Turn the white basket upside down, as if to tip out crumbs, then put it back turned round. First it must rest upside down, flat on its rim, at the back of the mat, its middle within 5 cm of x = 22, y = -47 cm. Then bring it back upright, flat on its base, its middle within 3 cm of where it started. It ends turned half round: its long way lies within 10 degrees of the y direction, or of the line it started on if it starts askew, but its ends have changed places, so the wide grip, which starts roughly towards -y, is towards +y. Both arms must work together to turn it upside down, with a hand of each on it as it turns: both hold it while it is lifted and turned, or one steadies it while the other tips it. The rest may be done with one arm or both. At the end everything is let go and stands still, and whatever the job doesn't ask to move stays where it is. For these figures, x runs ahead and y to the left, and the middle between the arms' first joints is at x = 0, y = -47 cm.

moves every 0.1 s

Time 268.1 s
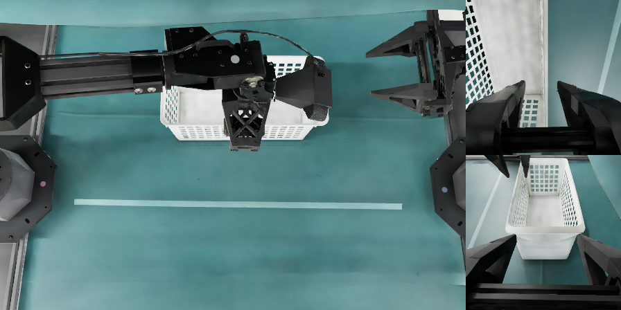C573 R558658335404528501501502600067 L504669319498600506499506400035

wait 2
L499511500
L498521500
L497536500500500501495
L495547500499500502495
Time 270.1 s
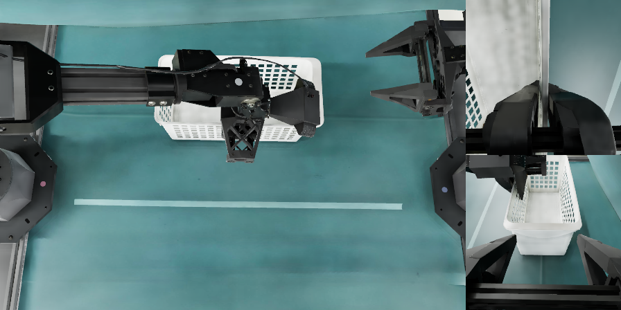C573 R558658335404528501501502600067 L502684318493600505499505400002

L505465501501500496500
L506472500501500495500
L506479501502500495500
L506481501502500495500
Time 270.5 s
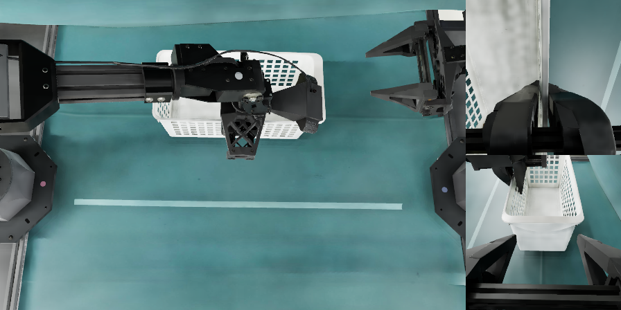C573 R558658335404528501501502600067 L502681318493600505499505400002

L506482501501500495500
L506483501501500495500
L504487500501500496500
L503492500
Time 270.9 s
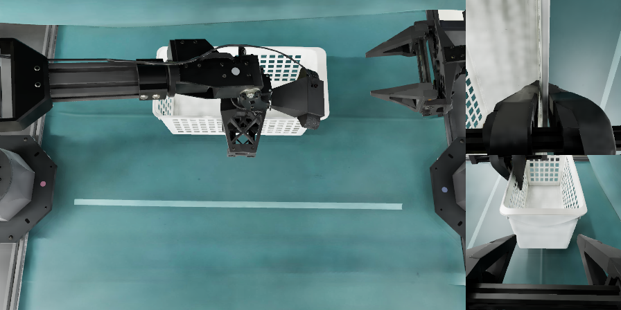C573 R558658335404528501501502600067 L503677319496600506499506400002

L502497500
L501498500
hold
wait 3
L500500496500493500500
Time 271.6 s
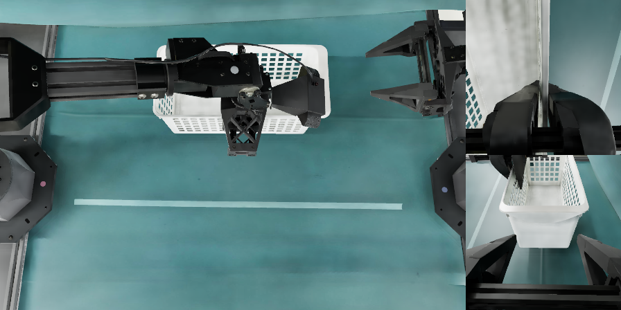C573 R558658335404528501501502600067 L503676319498600506501506400002

L501500493500486500500
L501501488500475501500
L500501485500468501500
L500503485500464502500
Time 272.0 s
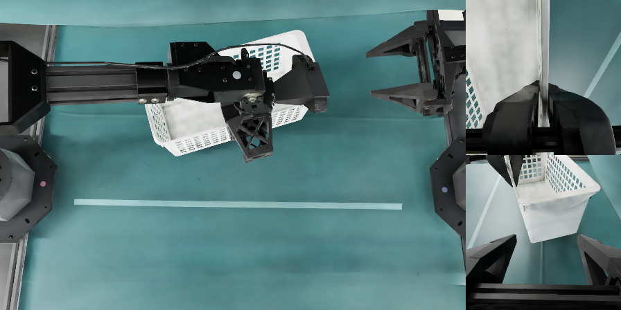C573 R558658335404528501501502600067 L504674316497600506535507406002

L499505486499464502500
L497507490499464502500
L495509492499463503500
L493508494499463503500
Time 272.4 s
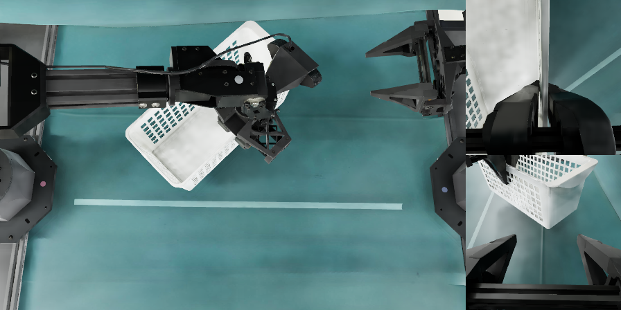C573 R558658335404528501501502600067 L504673313496600505574506434002

L492509495499463503500
L489509497499463503500
L485507498499462503500
L480506500498462503500
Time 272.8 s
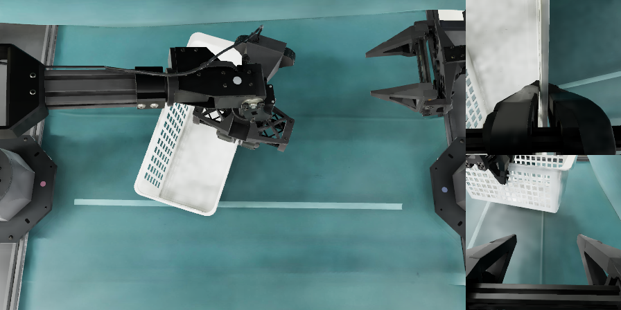C573 R558658335404528501501502600067 L502674311494600502597506476002

L477503502499462503500
L475504504499462503500
L472505503499462503500
L469506502499462503500
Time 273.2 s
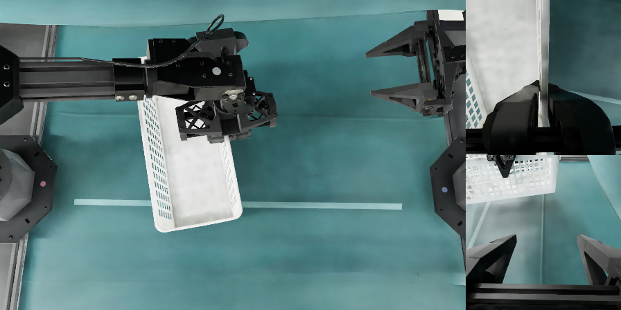C573 R558658335404528501501502600067 L495673312494600499597506524002

L467505502499462503500
L464507500498462503500
L462508499498462503500
L459510496498462503500
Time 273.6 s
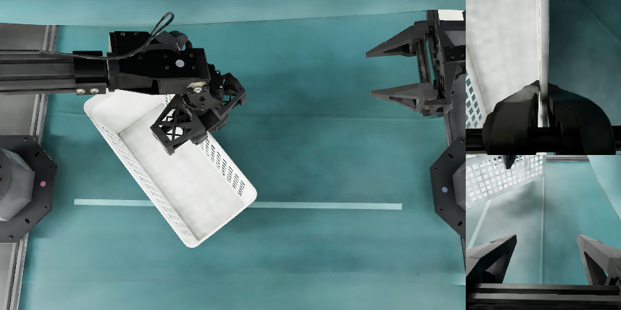C573 R558658335404528501501502600067 L484672312497600496574505567002

L458511495498462503500
L456513492498462503500
L455516490498462504500
L454520488497463504500
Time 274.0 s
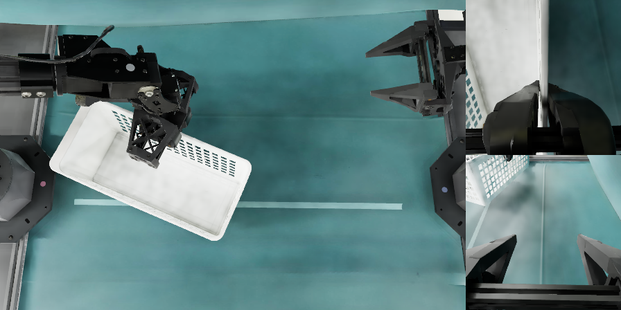C573 R558658335404528501501502600067 L471672310501600495534505594002

L454524486497464505500
L467532489497477505500
L480538494498489505500
L488536496498497505500
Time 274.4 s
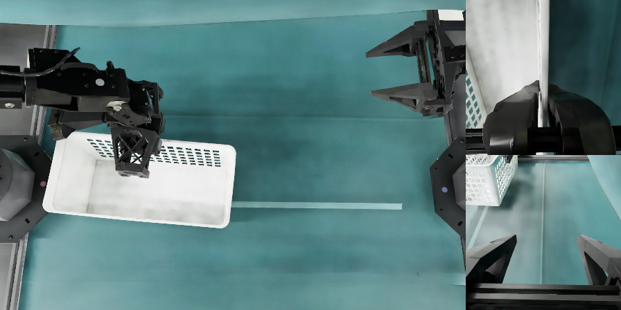C573 R558658335404528501501502600067 L464678307504600495509505599002

L489533496498499506500
L489526496498499506500
L489521496498500507500
L489517496498500507500
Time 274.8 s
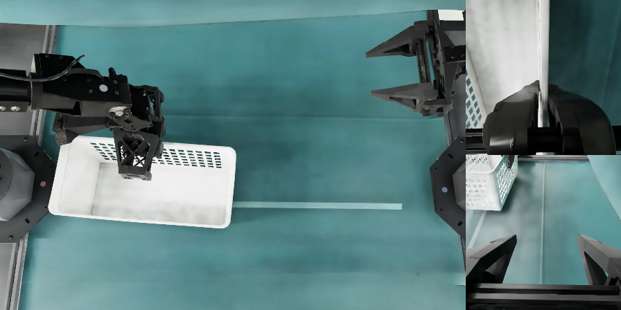C573 R558658335404528501501502600067 L464681307504600495508505600002

L489516496498500507500
L489516497498500507500
L489516496498500507500
L492512497498500505500
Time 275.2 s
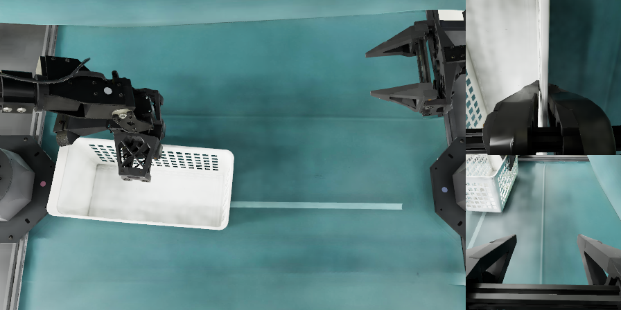C573 R558658335404528501501502600067 L462684307501600494508506600002

L495507498499500503500
L496504499
L498502499
hold
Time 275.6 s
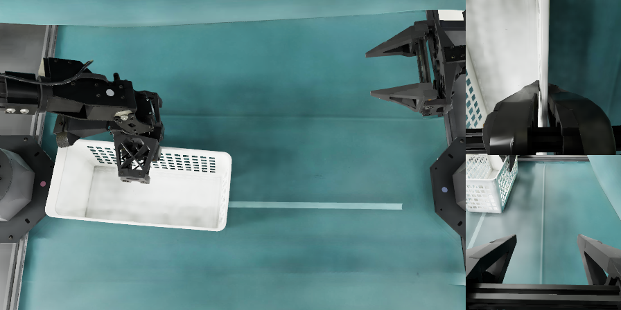C573 R558658335404528501501502600067 L461685307499600493508507599002

L500500500500500500524
L499500500500500500524
L500500500500500500516
hold
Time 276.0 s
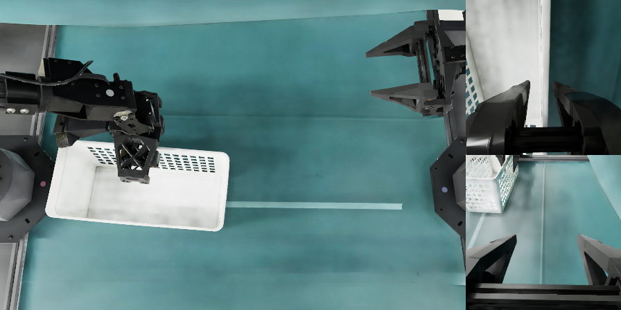C573 R558658335404528501501502600067 L461685307498600493508507599024

hold
hold
hold
L500488500500500500517
L500476500500500500516
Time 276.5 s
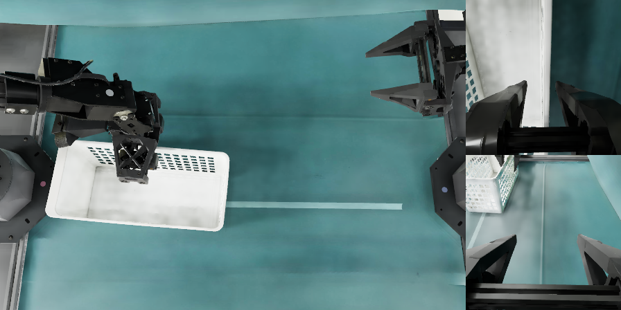C573 R558658335404528501501502600067 L460685306497600493508507599031

L502449501500500499524
L505428501500500498516
L505426501501499498522
L504431501501500498514
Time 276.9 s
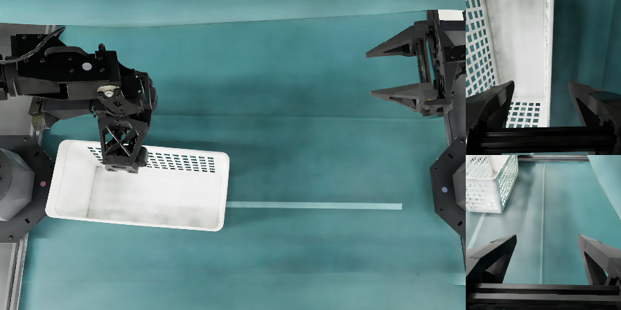C573 R558658335404528501501502600067 L460664306496600492507508599063

L504456502501500497508
L503476501
L503490502
L504492502
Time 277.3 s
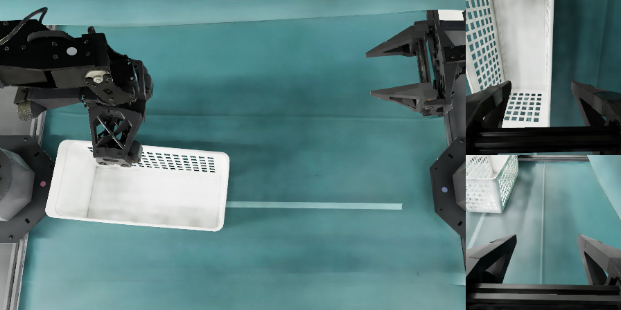C573 R558658335404528501501502600067 L460657306496600492508508599067

L505493502
L504493502
L503494501
L502496501
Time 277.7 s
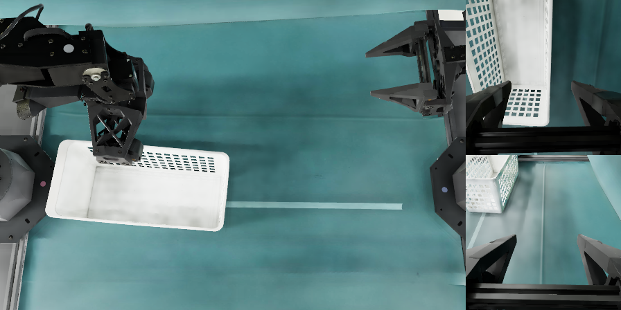C573 R558658335404528501501502600067 L461656306498600492508508599067

L501498501
hold
hold
hold
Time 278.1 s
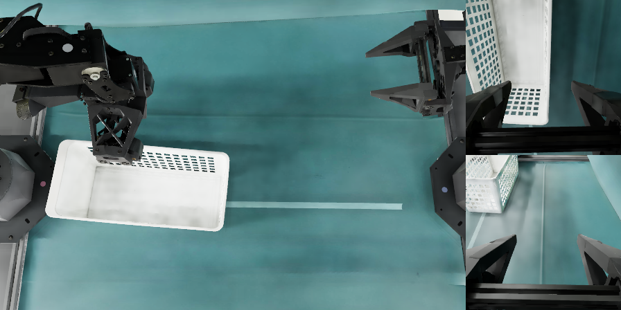C573 R558658335404528501501502600067 L461656306498600493508507599067

hold
hold
hold
hold
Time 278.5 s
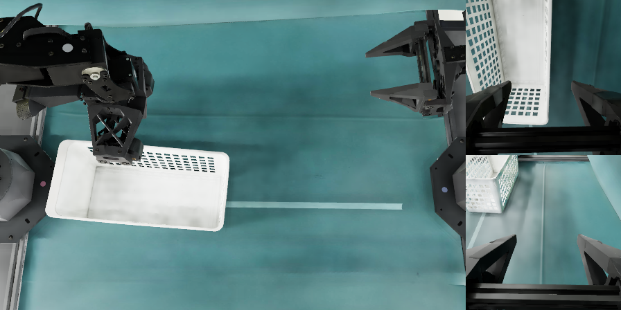C573 R558658335404528501501502600067 L461656306498600493508507599067

hold
hold
hold
hold
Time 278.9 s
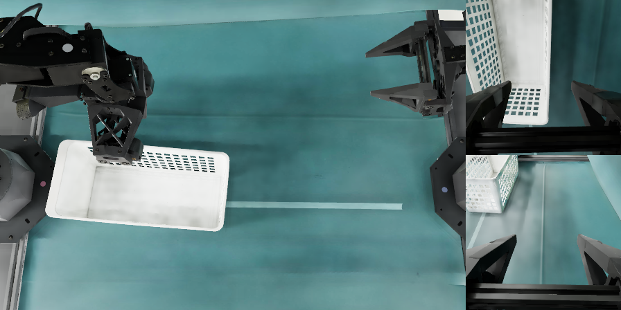C573 R558658335404528501501502600067 L461656306498600493508507599067

done
